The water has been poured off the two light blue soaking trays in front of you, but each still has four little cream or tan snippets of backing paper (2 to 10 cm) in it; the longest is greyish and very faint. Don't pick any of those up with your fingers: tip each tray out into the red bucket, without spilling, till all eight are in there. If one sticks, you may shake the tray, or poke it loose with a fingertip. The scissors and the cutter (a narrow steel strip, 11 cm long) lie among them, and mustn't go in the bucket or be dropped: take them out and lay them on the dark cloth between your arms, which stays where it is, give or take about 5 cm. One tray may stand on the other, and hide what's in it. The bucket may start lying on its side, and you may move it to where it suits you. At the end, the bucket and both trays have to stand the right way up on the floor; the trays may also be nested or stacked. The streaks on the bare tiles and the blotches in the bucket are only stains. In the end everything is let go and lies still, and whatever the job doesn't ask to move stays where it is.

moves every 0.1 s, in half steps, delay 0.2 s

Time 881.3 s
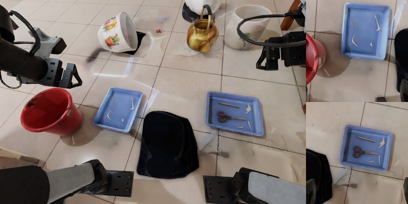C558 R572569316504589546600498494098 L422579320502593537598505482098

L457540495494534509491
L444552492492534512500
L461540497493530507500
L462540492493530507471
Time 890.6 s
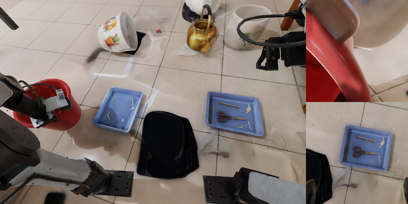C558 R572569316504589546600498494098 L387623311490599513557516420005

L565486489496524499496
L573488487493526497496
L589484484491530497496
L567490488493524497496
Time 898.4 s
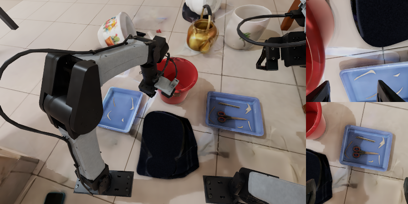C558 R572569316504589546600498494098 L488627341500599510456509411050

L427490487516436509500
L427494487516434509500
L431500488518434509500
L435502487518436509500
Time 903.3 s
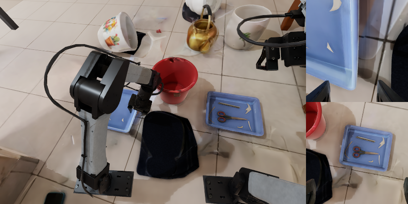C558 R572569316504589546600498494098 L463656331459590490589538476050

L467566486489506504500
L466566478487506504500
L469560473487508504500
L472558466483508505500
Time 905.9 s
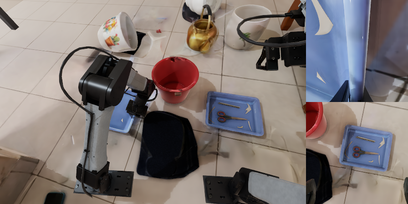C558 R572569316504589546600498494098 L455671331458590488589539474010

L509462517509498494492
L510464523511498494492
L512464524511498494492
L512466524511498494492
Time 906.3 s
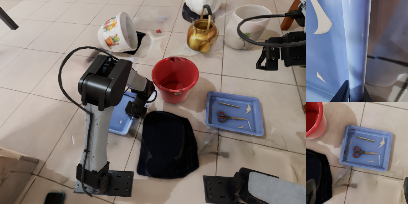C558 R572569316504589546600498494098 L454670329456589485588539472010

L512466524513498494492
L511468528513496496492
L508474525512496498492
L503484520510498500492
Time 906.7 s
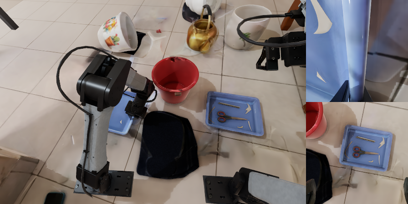C558 R572569316504589546600498494098 L455669329458590485588537471010

L503492516508498501492
L502494514506498501492
L502496514506498501492
L502498512
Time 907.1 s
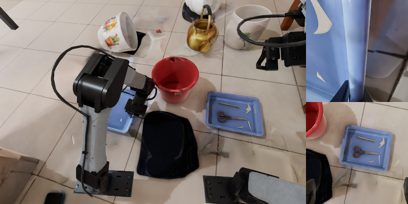C558 R572569316504589546600498494098 L456667330459590487589537472010

L500498510
L499498508
L499498506
L501498504
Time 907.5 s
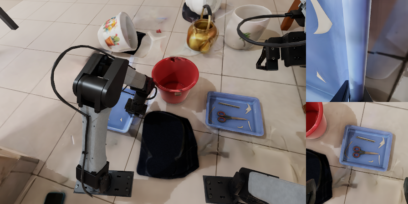C558 R572569316504589546600498494098 L456666331459590488589537474010

L500500502
hold
hold
L503490504501500496492
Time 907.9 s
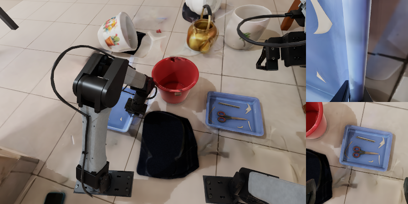C558 R572569316504589546600498494098 L456666331458590488589538474010

L507478507505500493492
L516456511509500484492
L521440513512500476492
L528430509513500469492
L529430503510500466492
L532440496506504466492
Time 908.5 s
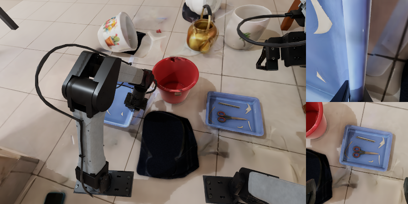C558 R572569316504589546600498494098 L459657336465594498592533479010

L535448494502506467492
L537454491497506472492
L538454495496506476492
L544444506498506478492
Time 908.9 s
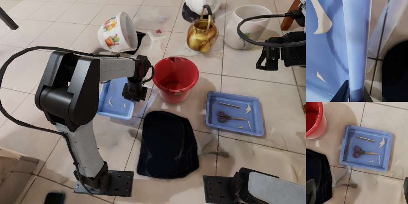C558 R572569316504589546600498494098 L464643341481598509596521483010

L548432520504506477492
L553420525506504477492
L557418524506504477492
L565416523506504477492
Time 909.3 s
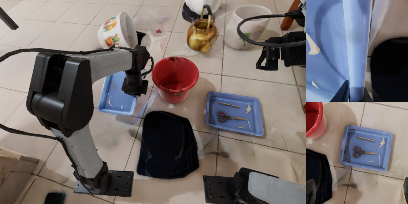C558 R572569316504589546600498494098 L468633343489599510598513483010

L573414522506504477492
L579406525508504474492
L582404526508504474492
L586408525507504470492
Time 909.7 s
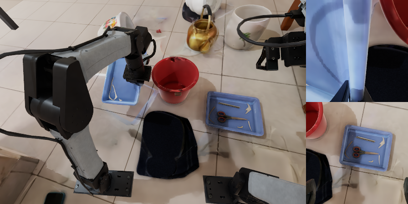C558 R572569316504589546600498494098 L476618348498599516598505483010

L588416525507504468492
L596430524506504464492
L602438525504506463492
L614448525504508463492
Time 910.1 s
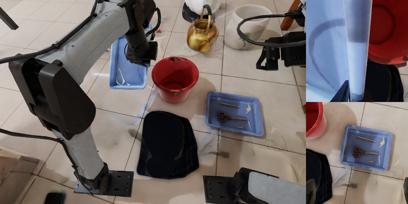C558 R572569316504589546600498494098 L487596354512595529598493483010

L622454525503508461492
L621478519500508465492
L615500516496508468492
L604516516495508472492
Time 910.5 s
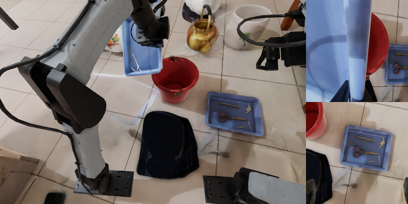C558 R572569316504589546600498494098 L501580359529587540595477481010

L605532518495508474492
L606542516498508476492
L603550510496508478492
L596576503491508483492
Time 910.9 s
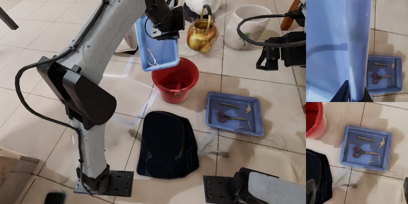C558 R572569316504589546600498494098 L516576363542579545591464479010

L594600504489508486492
L586606503490508490492
L575612497490508490492
L566612496494506487492
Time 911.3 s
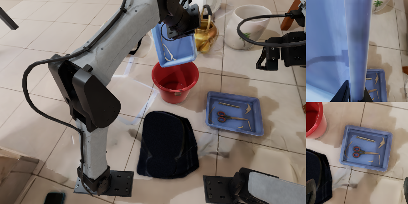C558 R572569316504589546600498494098 L529577367552568551585453476010

L538604487496502487492
L512582476499500484492
L490544465505498481492
L477510461510498478492
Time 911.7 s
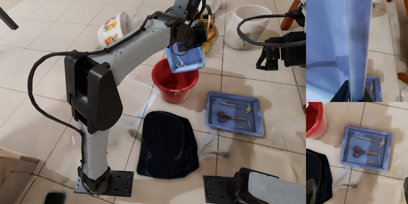C558 R572569316504589546600498494098 L538591369558562554581446476010

L471498460514496477492
L467510461514494477492
L464530460513492479492
L462544458511492482492
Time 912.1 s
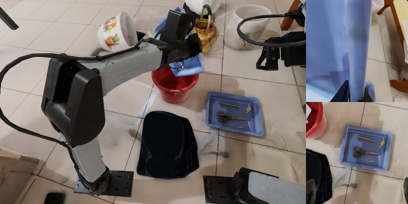C558 R572569316504589546600498494098 L535592365563547562573437474010

L464546458511492484492
L466540457513490483492
L470534457515490483492
L474536454516492485492
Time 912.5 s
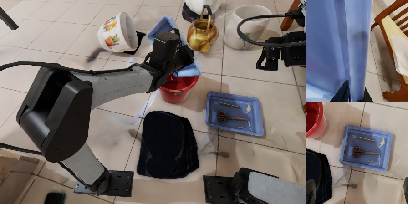C558 R572569316504589546600498494098 L528594361563529572565429472010

L474538454516494485492
L470540455516496487492
L470542455516498487492
L474546456513502492492
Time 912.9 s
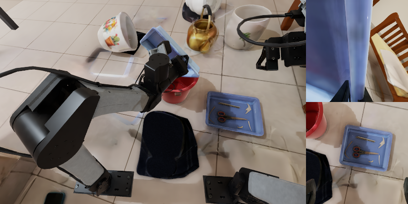C558 R572569316504589546600498494098 L522594356560509579556424466010

L488556468504504499492
L495564470503506504492
L497560472505508503492
L499558472503508504492
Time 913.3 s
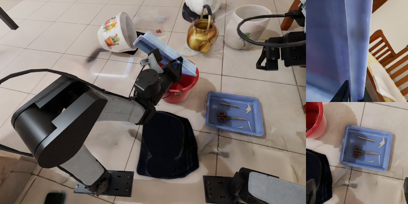C558 R572569316504589546600498494098 L516591351557491582547422458010

L502552475503508506492
L502544475505508503492
L504540479503508506492
L509544484500508510492
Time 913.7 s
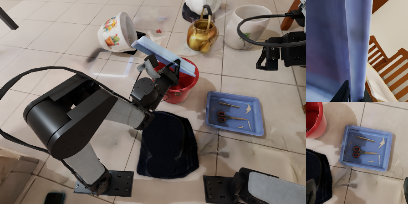C558 R572569316504589546600498494098 L514590349556481581542423452010

L512548486496508513492
L512550488494508513492
L512550488494508513492
L512550488494508513492
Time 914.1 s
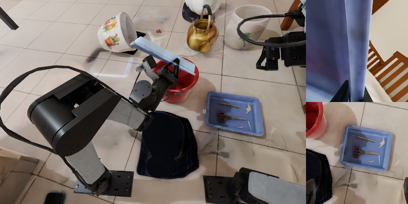C558 R572569316504589546600498494098 L513589348555477580540423450010

L512550488494508513492
L512550488494508513492
L512542488496508513492
L512522490500508510492
L511508492503506506492
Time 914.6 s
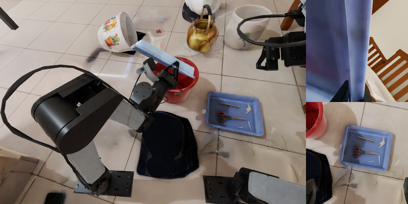C558 R572569316504589546600498494098 L513593348556481581542422452010

L507502495503504504492
L504502497
hold
hold
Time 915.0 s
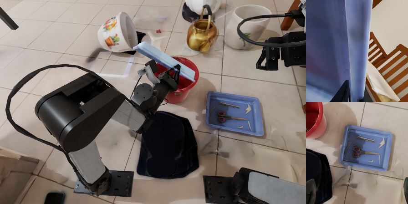C558 R572569316504589546600498494098 L515595346559482579542424451010

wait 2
L496484499502498498492
L493470497505498495492
L491440495507498493492
L487410494511498492492
L485382495513498492492
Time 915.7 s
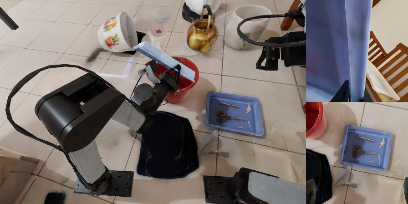C558 R572569316504589546600498494098 L515595346559483579543424451010

L485370497513500492492
L489382504508500497492
L493384507504502499492
L490386510502500502492
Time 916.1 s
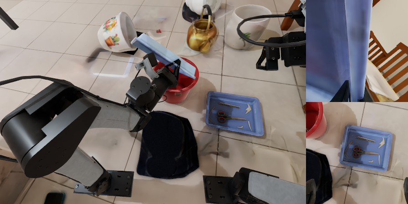C558 R572569316504589546600498494098 L514586345560486578544424452010

L488384512502500502492
L486380513502500502492
L486382513502500502492
L486382513503500504492
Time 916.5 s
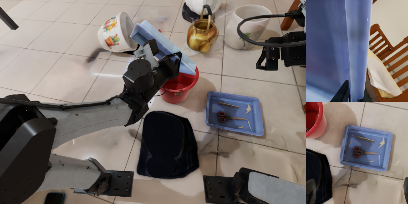C558 R572569316504589546600498494098 L514580346563498578550424458010

L484384513501500504492
L482386511501500506492
L480384512501500506492
L479388510501500508492
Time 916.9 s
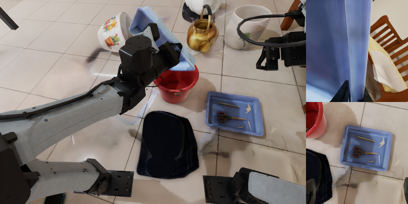C558 R572569316504589546600498494098 L514573347563513576557426465010

L477390510499500508492
L475398510498500511492
L476404512498502511492
L476422516495502515492
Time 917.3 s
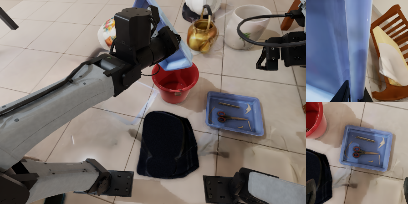C558 R572569316504589546600498494098 L512567348562528573565429472010

L479444518491502518492
L477464518488502522492
L473470519488502522492
L466480516486502525492
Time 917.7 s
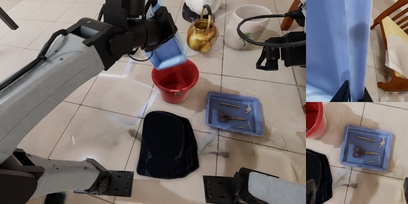C558 R572569316504589546600498494098 L509561348560544567573435478010

L462492513484502527492
L459508507483504529492
L456520504481504532492
L451532500481504532492
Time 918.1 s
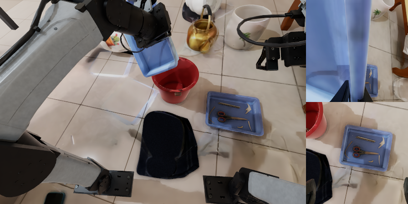C558 R572569316504589546600498494098 L504565348552565556583446486010

L449538499483504531492
L460518505492502522492
L460522503494500521492
L453528500490500524492
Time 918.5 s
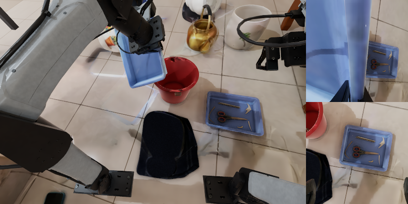C558 R572569316504589546600498494098 L498574344540582540591460490010

L451532499490498524492
L448544503490498526492
L443552500489500528492
L437564491483498531492
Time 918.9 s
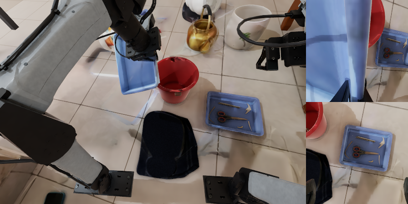C558 R572569316504589546600498494098 L493581341533589531594469489010

L435576489482498534492
L435580489484498533492
L433580487482500534492
L442558494486498527492
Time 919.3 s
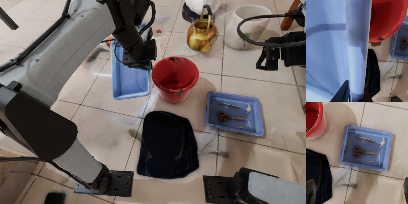C558 R572569316504589546600498494098 L487590339522595522597480489010

L442558496488498526492
L440566492489498528492
L435576489487498531492
L445560498492498526492
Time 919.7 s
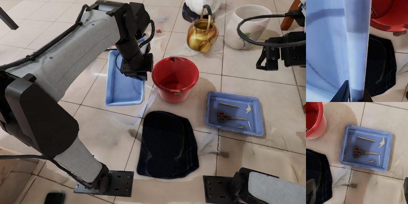C558 R572569316504589546600498494098 L481601336512598512599489487010

L443560500494498525492
L441564500495498527492
L434576495491498530492
L443558498492498526492
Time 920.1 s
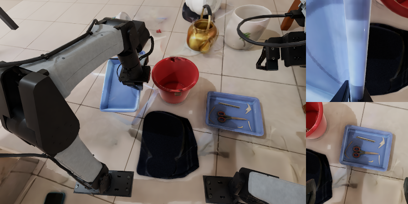C558 R572569316504589546600498494098 L476611333503600506599498485010

L443560498492498526492
L443562498495498527492
L436576495493498530492
L442558494494496525492
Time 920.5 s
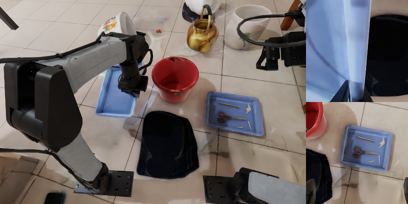C558 R572569316504589546600498494098 L470622332494600501598506482010

L442558496494496525492
L441560498496498525492
L436574495493498528492
L442558492492498526492
